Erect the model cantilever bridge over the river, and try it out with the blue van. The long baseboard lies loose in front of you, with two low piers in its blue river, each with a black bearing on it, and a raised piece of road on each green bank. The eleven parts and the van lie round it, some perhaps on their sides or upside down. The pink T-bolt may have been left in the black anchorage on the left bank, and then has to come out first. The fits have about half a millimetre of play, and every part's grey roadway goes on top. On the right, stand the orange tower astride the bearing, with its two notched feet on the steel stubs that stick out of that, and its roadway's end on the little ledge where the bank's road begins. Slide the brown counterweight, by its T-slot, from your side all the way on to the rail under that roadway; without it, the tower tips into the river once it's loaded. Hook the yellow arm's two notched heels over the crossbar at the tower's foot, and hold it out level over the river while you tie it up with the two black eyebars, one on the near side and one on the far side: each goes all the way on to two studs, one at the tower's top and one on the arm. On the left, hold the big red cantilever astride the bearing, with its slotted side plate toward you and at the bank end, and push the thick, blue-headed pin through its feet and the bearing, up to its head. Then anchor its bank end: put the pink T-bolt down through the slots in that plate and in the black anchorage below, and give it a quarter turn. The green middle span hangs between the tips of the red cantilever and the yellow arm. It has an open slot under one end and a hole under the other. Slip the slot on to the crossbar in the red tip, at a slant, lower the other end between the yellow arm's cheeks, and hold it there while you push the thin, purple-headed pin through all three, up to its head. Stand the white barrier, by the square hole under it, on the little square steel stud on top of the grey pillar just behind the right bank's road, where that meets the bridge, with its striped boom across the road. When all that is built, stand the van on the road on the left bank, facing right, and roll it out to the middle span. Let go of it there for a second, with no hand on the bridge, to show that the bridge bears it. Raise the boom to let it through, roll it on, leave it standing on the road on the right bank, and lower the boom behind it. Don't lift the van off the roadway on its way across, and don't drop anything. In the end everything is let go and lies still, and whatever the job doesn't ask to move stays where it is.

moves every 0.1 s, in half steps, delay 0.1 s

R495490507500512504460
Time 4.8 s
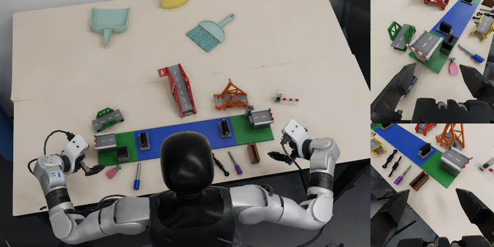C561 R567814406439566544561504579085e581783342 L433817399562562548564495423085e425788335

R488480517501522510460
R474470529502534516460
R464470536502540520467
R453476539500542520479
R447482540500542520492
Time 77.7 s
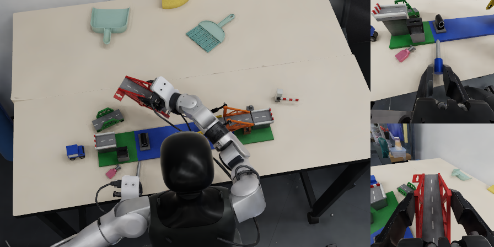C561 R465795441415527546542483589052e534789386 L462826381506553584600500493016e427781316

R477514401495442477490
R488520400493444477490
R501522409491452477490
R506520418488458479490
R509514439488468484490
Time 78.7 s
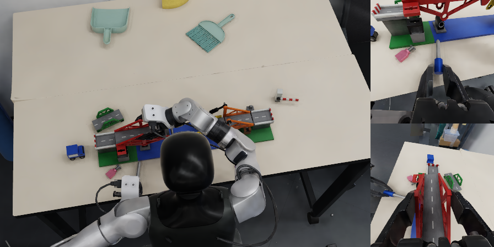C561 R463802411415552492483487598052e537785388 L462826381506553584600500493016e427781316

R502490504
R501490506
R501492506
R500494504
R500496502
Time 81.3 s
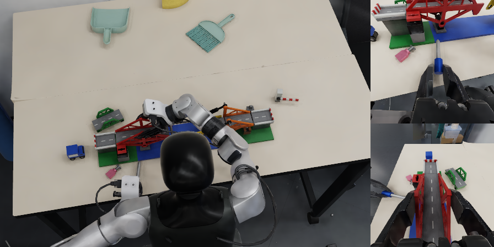C561 R463807416415550486484501599052e532784388 L462826381506553584600500493016e427781316

R498508500
R498506500
R498506498
R500504498
R500504498
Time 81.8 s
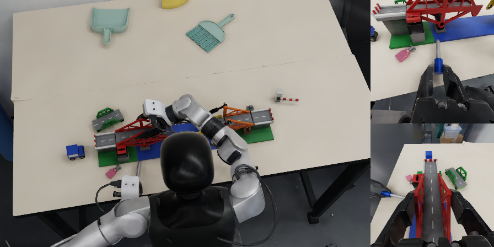C561 R462808416414550486484501599052e532784388 L462826381506553584600500493016e427781316

R500504498
R500504500
hold
hold
hold
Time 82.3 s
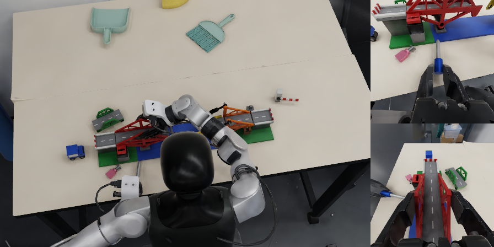C561 R462808416415550486484501599052e532784388 L462826381506553584600500493016e427781316

hold
R502502500
hold
L509492507505496491490
L518482514512494483490
L528482519515486472490
L530486518514482465490
L528494517509480457490
L524500517503482454490
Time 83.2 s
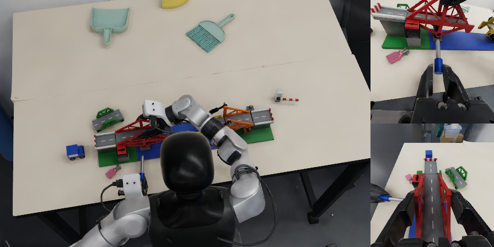C561 R462808416415550486484501599052e532784388 L467823385507545589598482502016e431788314

L518508520497484455490
L513510524493486459490
L507510523494488469490
L506506519497490475490
L503504510498492486490
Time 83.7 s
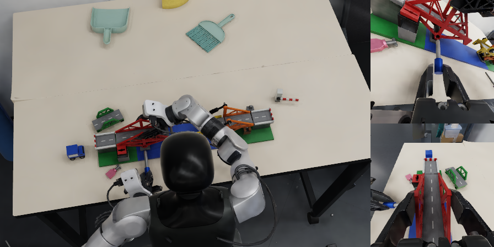C561 R462808416415550486484501599052e532784388 L470824390509544589589456513016e435795315

L502500504499496492490
hold
hold
hold
hold
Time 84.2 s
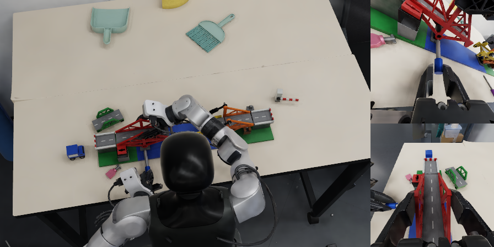C561 R462808416415550486484501599052e532784388 L470825391509544589586452516016e436796315

L501498508502502500490
L501498512
L498498514504502502490
L497504506
L500504504
hold
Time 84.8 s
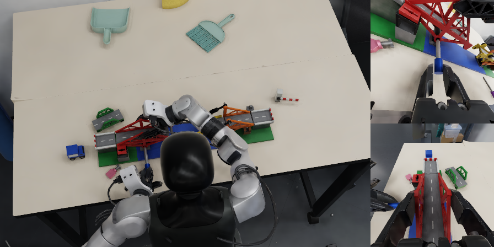C561 R462808416415550486484501599052e532784388 L470824392509543590586452514016e436797316

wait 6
L500500500
L498500498
L500500500
L500500502
L500500504
L498500504
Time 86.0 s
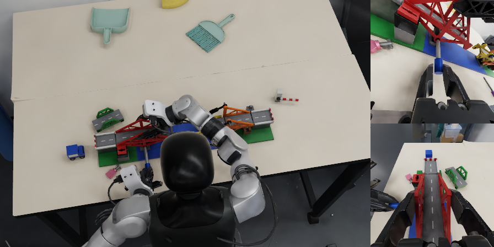C561 R462808416415550486484501599052e532784388 L470824393509542590587452514016e436797317

L498502504
L498502504
L498502504
L498502504
L497502510
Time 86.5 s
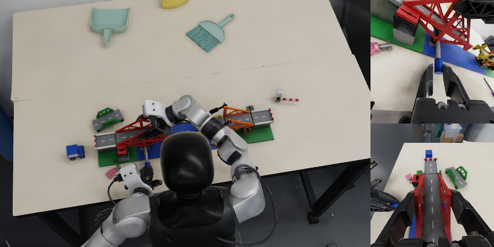C561 R462808416415550486484501599052e532784388 L470824394509542590587452513016e436797318

L496502514
L496502516
L496500516
L497500512
L499500506
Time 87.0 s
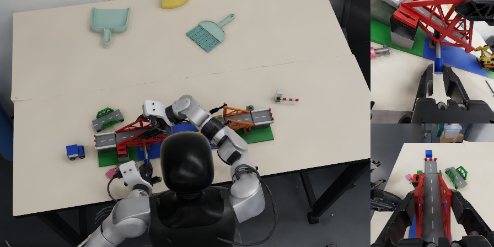C561 R462808416415550486484501599052e532784388 L469825396509543590587453514016e436798320

hold
hold
hold
L496500514
L495498526
L494500534
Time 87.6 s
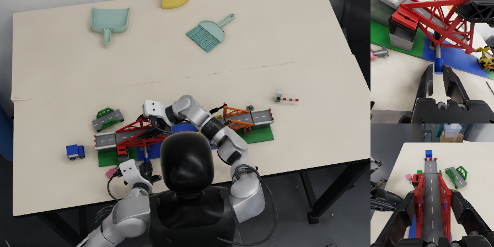C561 R463808416415550486484501599052e532784388 L469825397509543590587452514016e435798321

L494500534
L495500524
L495500522
L496498520
L495500522
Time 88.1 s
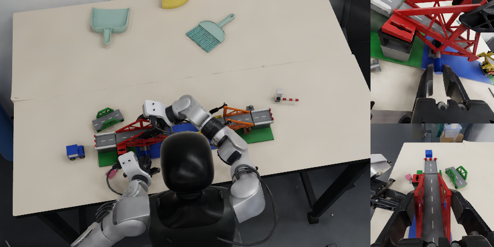C561 R463808416415550486484501599052e532784388 L468825404509543590587452514016e435800326

L496498516
L496500514
L496500514
L496500516
L496500516
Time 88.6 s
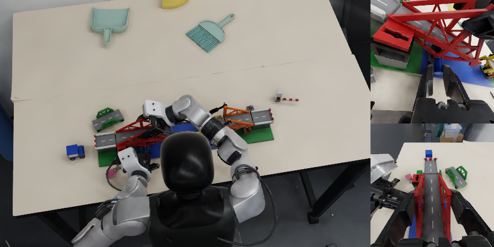C561 R462808416415550486484501599052e532784388 L468825407509543590587452514016e435801328

L497498512
L499498508
L497498508
L497498506
L497498508
L497498508
L497498508
L499498508
L497498508
L497498506
L497498508
L497498508
L497498508
L497498508500500502516
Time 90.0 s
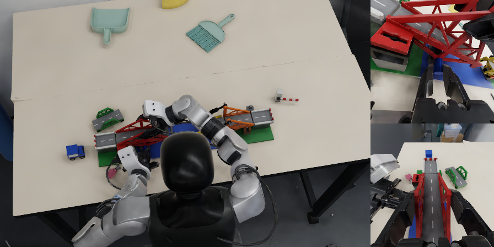C561 R463809416415551486484501599052e532784388 L467825408509543590587452514016e435801329

L497498508500500502516
L497496506502500502512
hold
hold
hold
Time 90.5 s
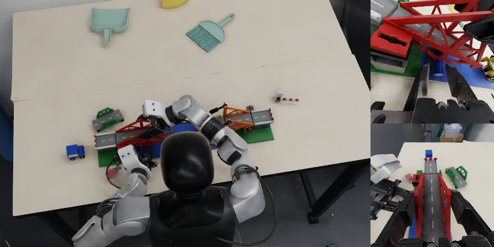C561 R463809416415551486484501599052e532784388 L467825409509543590587453514030e435801330

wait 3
L500494486
L497488471
L497478457
L497470455
L489476456511510505507
L481482459523520513507
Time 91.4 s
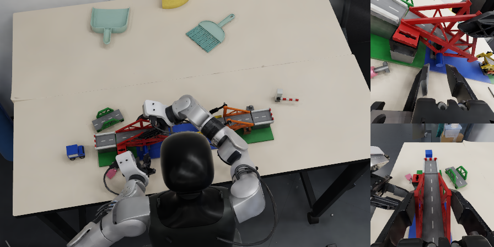C561 R463809416415551486484501599052e532784388 L466822401509544590588454513032e433797324

L470492464528530517505
L466496468528536519500
L457500469526538521500
L451502468524538521500
L445502467522536521500
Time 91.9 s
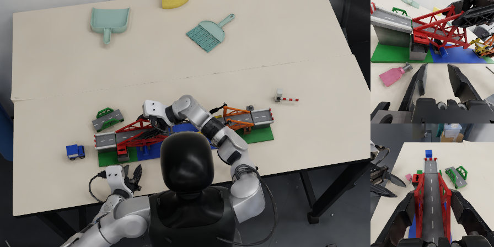C561 R463809416415551486484501599052e532784388 L459822393527530591593466484038e428785317

L443504467520536522500
L439504469516536522500
L433504468511536523500
L429506472505538527500
L427506473500540530500
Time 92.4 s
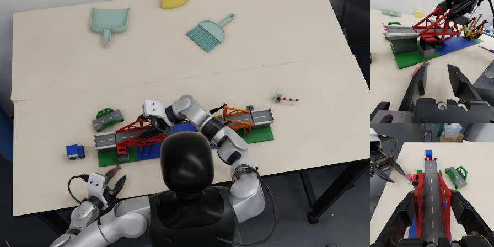C561 R463809416415551486484501599052e532784388 L448823386550525583587485452038e426780317

L432510482495538530500
L435512488493536529500
L448516494493528523500
L456520495492522519500
L473518493493510511500
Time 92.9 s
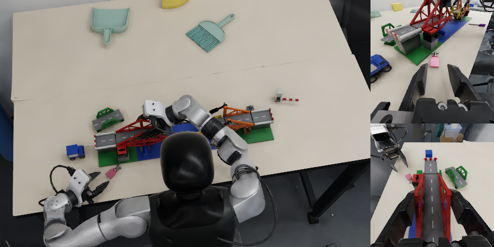C561 R463809416415551486484501599052e532784388 L438823384566536566571499430038e424780323

L483514492493502505500
L489506493
L488504497
L490502499
L488502499
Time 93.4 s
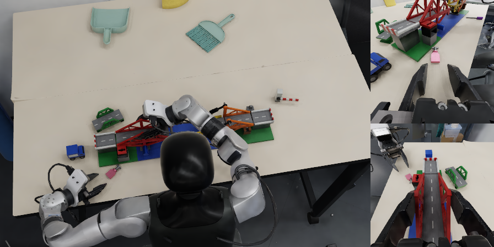C561 R463809416415551486484501599052e532784388 L436825383569540561566500425038e424781325

L492500499
L494498501
L496498502
hold
hold
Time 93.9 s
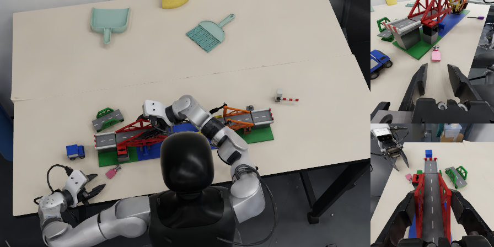C561 R463809416415551486484501599052e532784388 L436826383568541561567500426038e424781325

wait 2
L511506513
L518512522
L520516518
L523518511
L521516509
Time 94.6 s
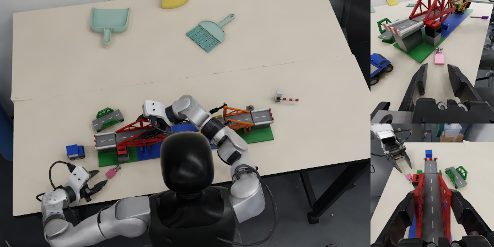C561 R463809416415551486484501599052e532784388 L437827387567541562568501427038e424782327

L521514509
L519512508
L517510506
L517510506
L517508506
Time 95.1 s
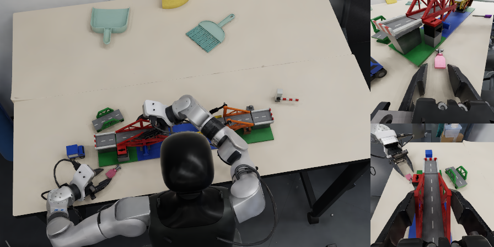C561 R463809416415551486484501599052e532784388 L440829389567541562568500427038e424784328

L517508508
L514506504
L510504501
L508504499
L506502499
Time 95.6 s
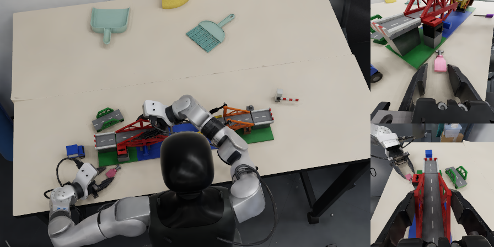C561 R463809416415551486484501599052e532784388 L441830390567542562568500427038e424784329

L506502499502500498472
L506502499502500498472
L504502498502502498483
L502500498500502500488
L500502498500500500488
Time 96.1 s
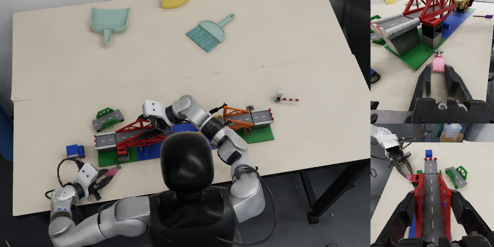C561 R463809416415551486484501599052e532784388 L442830390567540562568500427022e424785328

L500500498498500500488
hold
hold
hold
hold
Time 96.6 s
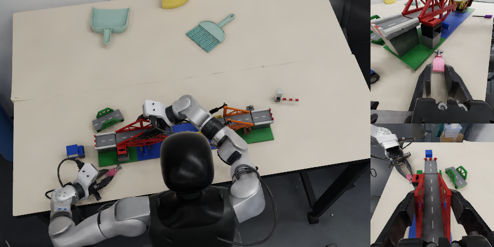C561 R463809416415551486484501599052e532784388 L442830390567541562568500426022e424785328

L500486500
L500472500
L494466501505510507490
L490466503513520512490
L478468495516532522490
L471466489517540530490
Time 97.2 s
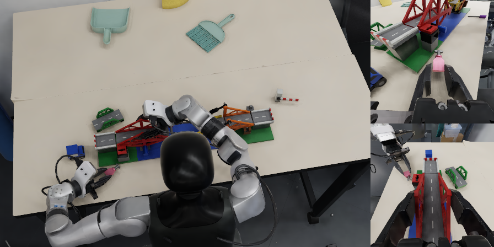C561 R463809416415551486484501599052e532784388 L441825389570543557562503422022e423781329

L465464488518546536490
L465466486518548538490
L466470484519546543490
L466472482519546545490
L469476486521546547490
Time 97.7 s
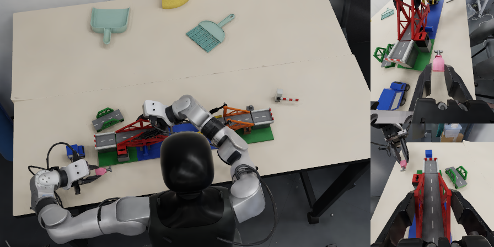C561 R463809416415551486484501599052e532784388 L435818386574556538528526407022e422778334

L471476491521544547490
L476478495522542549490
L480478502524542549490
L490476515529540548490
L499474526531538548490e497456512
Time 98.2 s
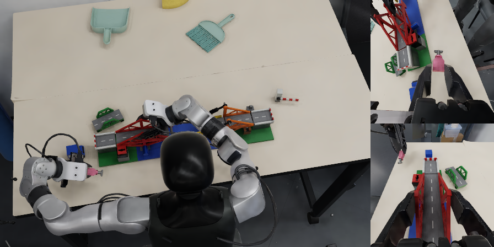C561 R463809416415551486484501599052e532784388 L430814384562574526489541409022e421774338

L510472535531536548490e499450506
L521474543531536548490
L533474546531536546490
L534466552534534550490
L536462551534534552490
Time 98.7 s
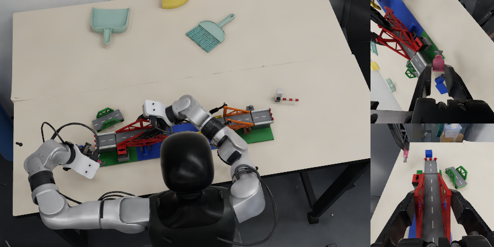C561 R463809416415551486484501599052e532784388 L433809392539587529447547430022e421765339

L539462547532534552490
L540466539530534552490
L539474531526534553490
L536490522522532553490
L538500521520534553490
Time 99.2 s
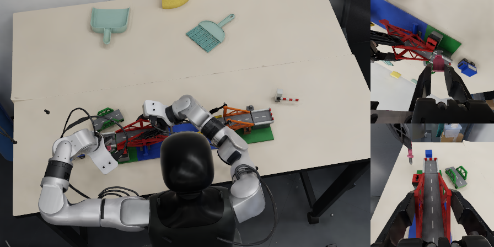C561 R463809416415551486484501599052e532784388 L443802400514590541415532458022e421762341

L533514514515530548490
L529518511515528544490
L519522508510522535490
L515518508511518529490
L509508509508510517490
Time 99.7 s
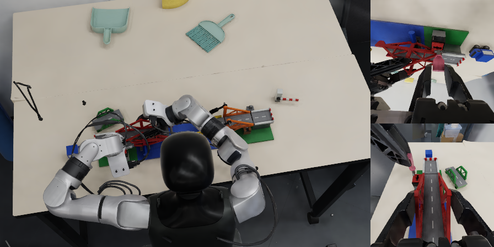C561 R463809416415551486484501599052e532784388 L450806402496588548402507480022e422769348

L503500506505504509490
L499494508
L501494508
L501494508
L501494508
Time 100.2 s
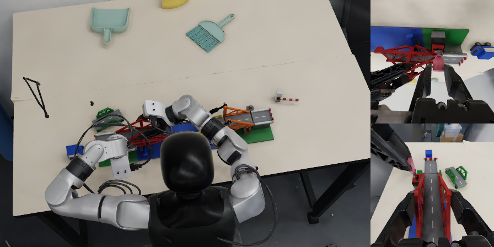C561 R463809416415551486484501599052e532784388 L451807402493587549401501483022e422771349

L501494506
L502496504
hold
hold
hold
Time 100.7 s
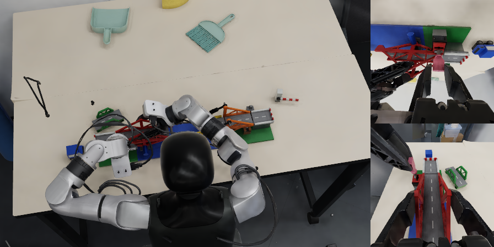C561 R463809416415551486484501599052e532784388 L451807403493586550401502484022e422771350

hold
L498506500
L498514502502500500490
L498514502
L500508502
hold
L500504500e498488496
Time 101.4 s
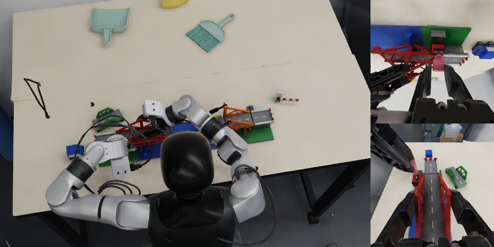C561 R463809416415551486484501599052e532784388 L450809403492586551401501484022e422772349

L502504500e498488496
L500506498
L502508496
L500506498
L498508498
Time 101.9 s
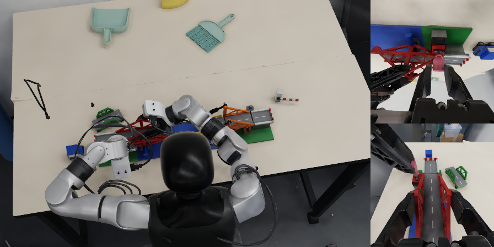C561 R463809416415551486484501599052e532784388 L451809403493586551401501484022e422771349

L498510498
L500510496
L501508492
L500506498
L498504504
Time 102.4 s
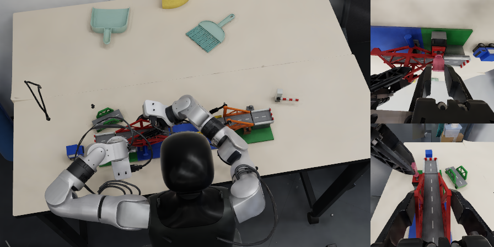C561 R463809416415551486484501599052e532784388 L451810403493585551401502483022e422771349

L500504502
L500506498
L500508498
L498512498
L498516498
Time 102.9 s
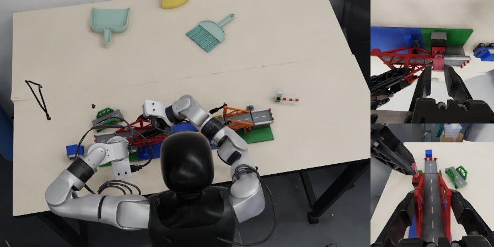C561 R463809416415551486484501599052e532784388 L451811403493585552401501484022e422771349

L500520498
L500520498
L501518494
L501518492
L501518492494498497490
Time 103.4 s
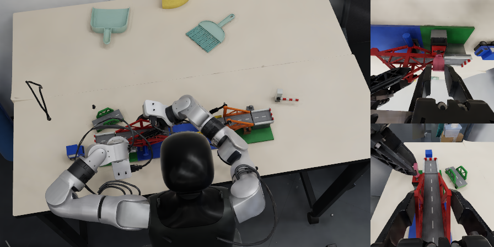C561 R463809416415551486484501599052e532784388 L450811404492584554401501484022e422772349

L501518492494498497490
L501518490494498497490
L501518490494500497490
L503518490494500499490
L503514492
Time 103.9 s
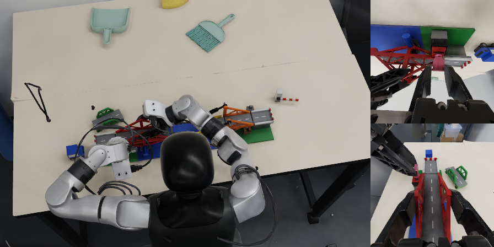C561 R463809416415551486484501599052e532784388 L450812404492584553401502483022e422772349

L501508492
L501506494
L501504494
L501504494
L501504494
L500504496
L500504496
L500504496
L500504496
L500502496
L500502496
L500504496
L500504496502502500490
L501506494508502503490
